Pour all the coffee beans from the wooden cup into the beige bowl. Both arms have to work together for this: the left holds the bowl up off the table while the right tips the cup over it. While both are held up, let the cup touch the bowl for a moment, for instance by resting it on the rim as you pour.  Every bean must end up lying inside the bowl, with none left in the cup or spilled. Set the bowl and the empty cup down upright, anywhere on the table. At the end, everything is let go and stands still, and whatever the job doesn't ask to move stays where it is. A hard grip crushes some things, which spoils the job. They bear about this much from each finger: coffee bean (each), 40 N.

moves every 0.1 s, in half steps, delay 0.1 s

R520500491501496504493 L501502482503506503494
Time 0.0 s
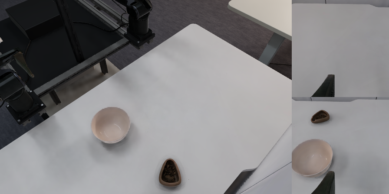C555 R407628346568552448437505422100 L513626449560550437429497430100

R537500483504492507493 L503504463507514507494
R561500470506486511490 L507508439510522510491
R575502464506482511493 L508508424510526513494
R578502462506480511500 L508508421509528514500
R579506460504480510493 L508510421507528513494
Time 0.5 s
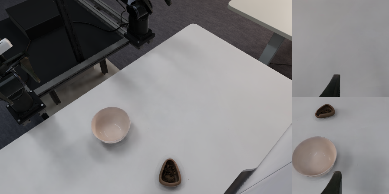C555 R416629341568559456443504418087 L513628441549557435422497438089

R582508460504480510493 L508512421507528513494
R582504455503482508500 L507512419506530511500
R582504455501482507493 L504514419506530511494
R582508455503482506494 L501512419504530510494
R582510455503484506500 L501510419504528510500
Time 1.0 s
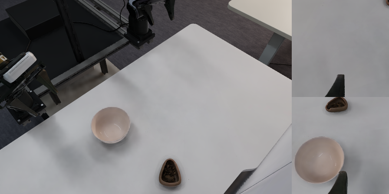C555 R432632334567567468455503411076 L514632426530567432412493454080

R558504467500488503500 L503500443500518506500
R558508467499490501493 L500502443499518504494
R565514466500488503493 L496506436500520506494
R576520460501486504500 L494512424501524507500
R556510469500490503500 L497506443501516504500
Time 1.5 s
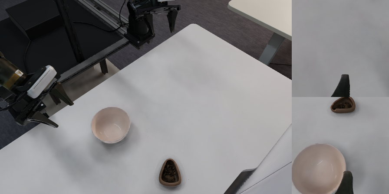C555 R444636327566571476463503407069 L514636415516571431406489467073

R556514469499490501493 L496508442500516503494
R564520467499488501493 L490512436501518504494
R575526462499486501500 L489518424501520504500
R557516472499490501500 L491508443499514504500
R555518473499492501493 L490510442499514504495
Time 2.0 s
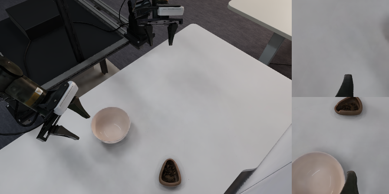C555 R456643321565574483471503404062 L512641404504574433403486479067

R561524470499490501493 L484516436501516504495
R572534464499488501500 L480522424501518504500
R555522473499492499500 L486514443500512503500
R557524474499492499493 L486516443499512501494
R561528473499492499493 L481520436500514503494
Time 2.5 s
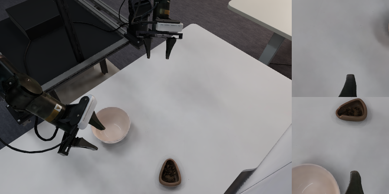C555 R467649316564576487477503403054 L509646393495576435402484489061

R572538467497490500500 L476526425500518503500
R552526476497492500500 L481516445500512503500
R552528476499492499494 L479518445499512501494
R559532474499490499494 L474524438499514501494
R569542470497490497500 L470532428500516500500
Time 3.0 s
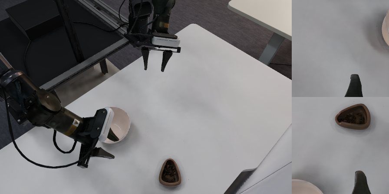C555 R478656311564577491483502401045 L505651383487577437402482498053

R552530479497492497500 L479522445499512501500
R551530477497492497493 L476522445499510501494
R558534476497492497493 L473526439499512501494
R566544473497490497500 L464536428499514501500
R549534482497494497500 L473526448499510501500
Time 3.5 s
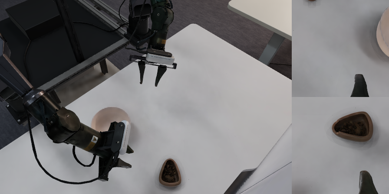C555 R490666305564576495490501400037 L500659370480578440402482508046

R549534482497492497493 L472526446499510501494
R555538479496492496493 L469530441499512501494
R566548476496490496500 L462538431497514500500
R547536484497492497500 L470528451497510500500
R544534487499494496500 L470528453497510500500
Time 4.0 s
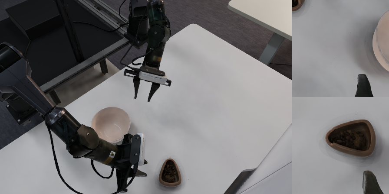C555 R500675302565576497495499400030 L494666361476578442403481516041

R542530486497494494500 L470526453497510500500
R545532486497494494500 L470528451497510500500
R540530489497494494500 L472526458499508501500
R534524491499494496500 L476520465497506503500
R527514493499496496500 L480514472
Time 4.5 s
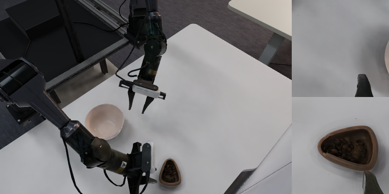C555 R507683299567574498500498400030 L489672353472578444404482522041

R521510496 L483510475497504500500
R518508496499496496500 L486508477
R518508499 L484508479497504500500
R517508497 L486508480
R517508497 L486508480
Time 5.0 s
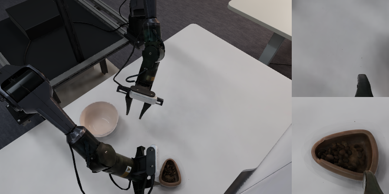C555 R510686298568573498501496400030 L487675350471578444405482524041

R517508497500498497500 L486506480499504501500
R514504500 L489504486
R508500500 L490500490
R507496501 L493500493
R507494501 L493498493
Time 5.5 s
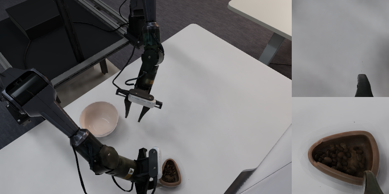C555 R512688297568573498502496400030 L487676348471578444405482525041

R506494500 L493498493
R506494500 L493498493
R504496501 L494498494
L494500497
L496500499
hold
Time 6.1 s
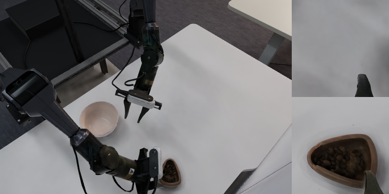C555 R512687297569573498501496400030 L486676347470577444405482526041

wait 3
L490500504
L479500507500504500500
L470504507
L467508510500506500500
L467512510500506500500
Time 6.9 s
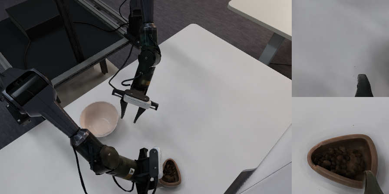C555 R512687297569573498501496400030 L482676347468577444406481528041

L467516510
L469522509501504499500
L467528507501504499500
R520516497 L469532506503506497500
R535530496 L472532503
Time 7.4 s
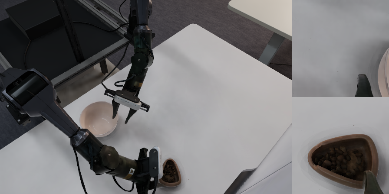C555 R513687297569572498502496400030 L474678348465576445407481533041

R537534497 L479528504
R530536499 L486528494
R524530499 L491528489
R520526497 L496530487
R517522497 L499524487
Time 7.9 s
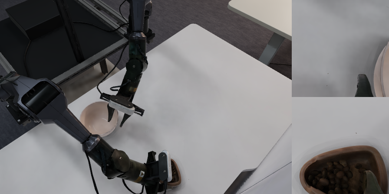C555 R520694297569572499502497400030 L470685347465577447408481534041

R513518496 L499518490
R507510496 L500510492
R504508496497502500491 L501510493499500499483
R504508496497502500491 L500512492499500499483
R507512496499502501495 L500514492499500499491
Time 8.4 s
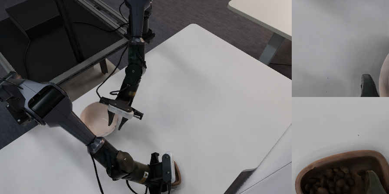C555 R522696297569572499502497400024 L469688346465577447408481534029

R507510496 L499514493
R503506494499502501492 L501508496499500499486
R499502496496500501492 L503504497499500499486
R499502496 L504500499499500499492
R499502496
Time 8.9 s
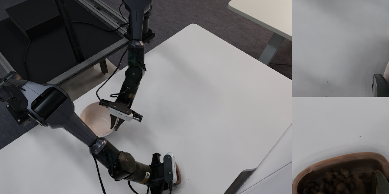C555 R523698297569572499502497400015 L469690345465577446408482534011

R499502496
hold
hold
R499500496500502500495
R500500497500502500495
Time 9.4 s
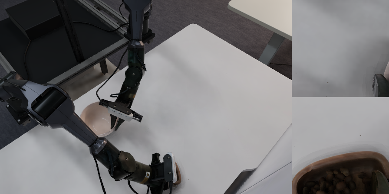C555 R523698297569573499502496400012 L469690345465577446408482534010

R499500499500500500488 L503500500501498499490
R499498499500500500488 L503500500501498499490
R499500499500500500489 L503500500500500500495
L501500501500500500495
L501500501500500500495
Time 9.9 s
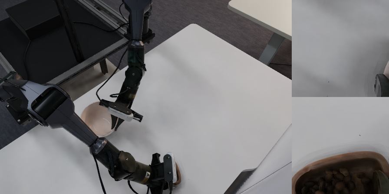C555 R523698297569573499502496400012 L469690345465577446408482534006

hold
R496484504 L508492503
R493468507500498500490 L516486504500502500495
R487442516497496500490 L525474508
R486416523496494499490 L534462511500504500495
R490416521496494499490 L528462511
R489414528496494499490 L525458511501504504495
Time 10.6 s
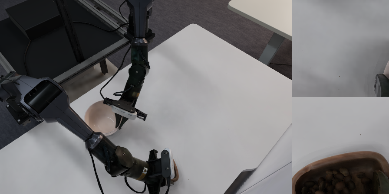C555 R520691298568573498503494400012 L474687345466577446408484535006

R485414533496492499490 L525458514501504504495
R479410538496492499490 L528456517501506504495
R486428531496492499490 L520464514501504504495
R483428531496494499490 L521464513
R477426531494494500490 L524462513501504504495
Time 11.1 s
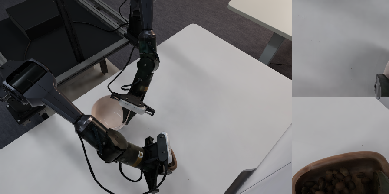C555 R518676303568573498507490401012 L480681347465577447408484537006

R472416537494492500490 L528456514501504504495
R479430530496494499490 L521462510499504504495
R476430533493494499490 L523458506
R473428535493494499490 L523454506
R468420541490492499490 L527448507500504503495
